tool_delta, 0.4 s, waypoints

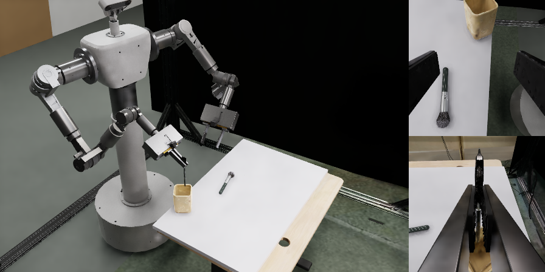R -87 1068 1351, 70 51 -51, -59 0 -81, 4. L 27 1103 1555, -34 70 -62, -88 0 48, 70. Base. Camera 1326, 0 56 83, 100 0 0

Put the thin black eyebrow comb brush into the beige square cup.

R443504559502486502496 L500500500500500500501 B500500500
